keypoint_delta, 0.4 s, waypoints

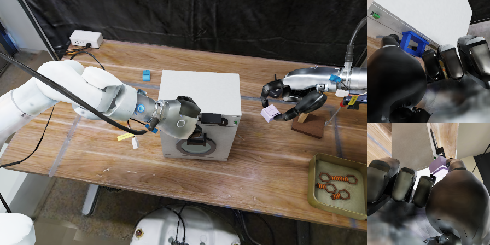R 222 532 377, -58 76 -29, 46 1 -89, 29, tips 4 -138 243, 4 -177 243, 13 -140 144, 30 -147 140, 45 -146 123. L -3 605 393, 10 77 64, 99 -3 -12, 52, tips -46 128 241, -45 190 241, -17 145 148, 0 152 138, 18 158 127. Camera 887, 0 84 54, 100 0 0

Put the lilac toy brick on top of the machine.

R420490568502501503483499522i500500500 L443514443544473498540495514t500501500i500499500
